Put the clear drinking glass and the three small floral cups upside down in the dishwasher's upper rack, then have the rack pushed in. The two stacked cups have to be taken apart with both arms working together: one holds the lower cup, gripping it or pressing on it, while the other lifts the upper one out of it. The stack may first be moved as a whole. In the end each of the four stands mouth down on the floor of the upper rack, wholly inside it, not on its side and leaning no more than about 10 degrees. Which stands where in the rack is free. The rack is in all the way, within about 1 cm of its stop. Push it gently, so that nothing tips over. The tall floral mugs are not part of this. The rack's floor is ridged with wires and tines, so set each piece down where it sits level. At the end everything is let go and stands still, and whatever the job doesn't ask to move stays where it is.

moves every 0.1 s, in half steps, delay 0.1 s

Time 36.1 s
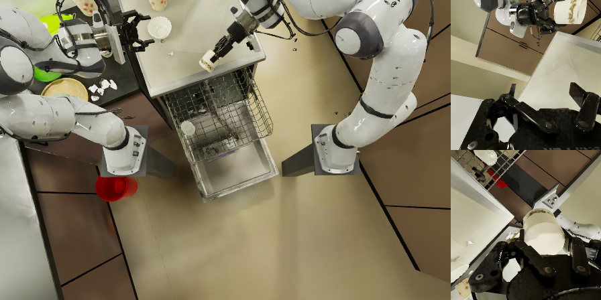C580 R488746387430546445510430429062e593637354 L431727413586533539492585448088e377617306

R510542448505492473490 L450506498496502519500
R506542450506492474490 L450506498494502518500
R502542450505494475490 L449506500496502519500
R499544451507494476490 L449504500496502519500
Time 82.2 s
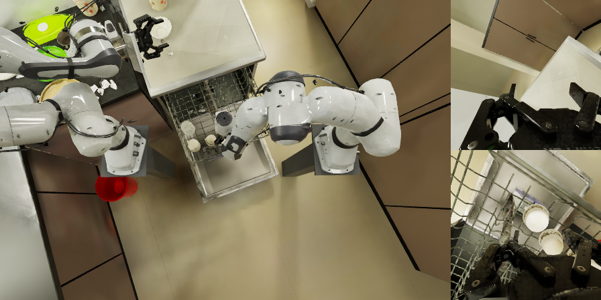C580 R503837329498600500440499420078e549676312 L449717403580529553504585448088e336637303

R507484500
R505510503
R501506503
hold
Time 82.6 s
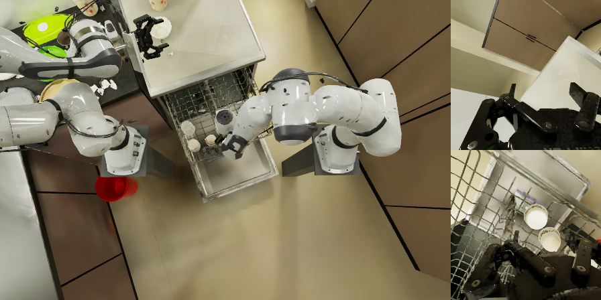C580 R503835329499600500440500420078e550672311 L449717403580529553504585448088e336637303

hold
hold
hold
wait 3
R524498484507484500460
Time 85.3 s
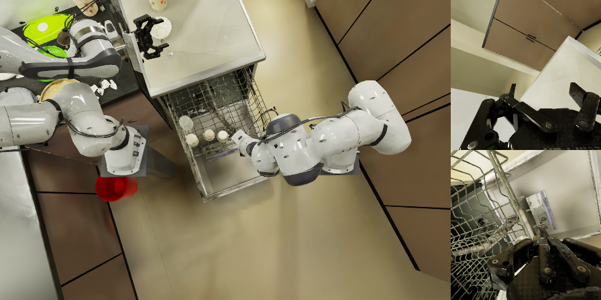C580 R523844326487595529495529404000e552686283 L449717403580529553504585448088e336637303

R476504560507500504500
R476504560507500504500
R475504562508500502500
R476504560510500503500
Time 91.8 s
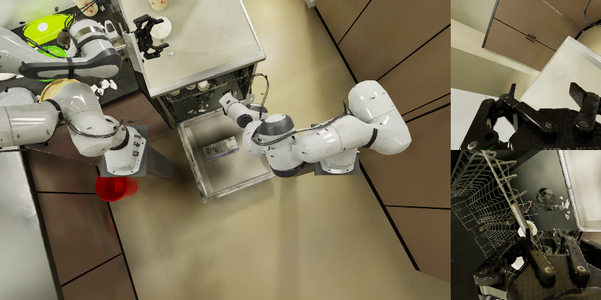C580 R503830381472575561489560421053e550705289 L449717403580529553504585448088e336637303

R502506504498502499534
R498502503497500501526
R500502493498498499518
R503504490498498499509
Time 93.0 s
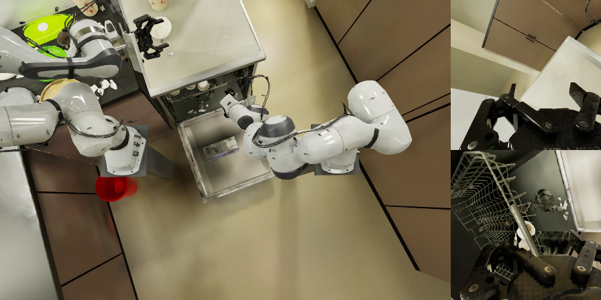C580 R503831382473575560489559420087e550704287 L449717403580529553504585448088e336637303

hold
hold
hold
hold
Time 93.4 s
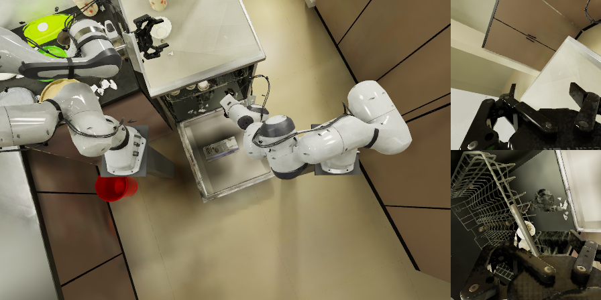C580 R503831382473575560489559420087e550704287 L449717403580529553504585448088e336637303

hold
hold
hold
hold
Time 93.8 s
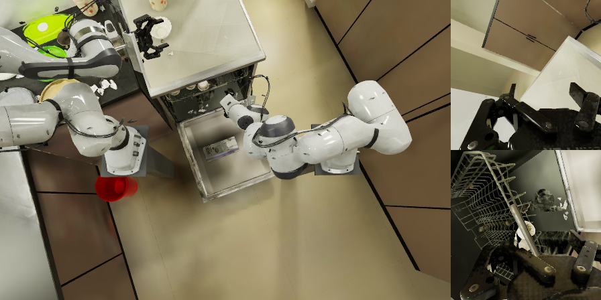C580 R503831382473575560489559420087e550704287 L449717403580529553504585448088e336637303

done
